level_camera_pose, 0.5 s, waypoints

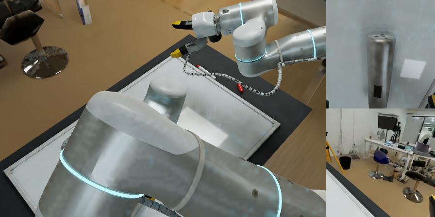R 29 781 938, -93 35 10, 5 -15 99, 134. L -99 916 361, -25 91 -32, 79 0 -62, 110. Camera 1018, 0 79 61, 100 0 0
R507695484407535510505485599134 L475729340475591468579500438110

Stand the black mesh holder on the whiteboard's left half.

L474726342475592469579501439110
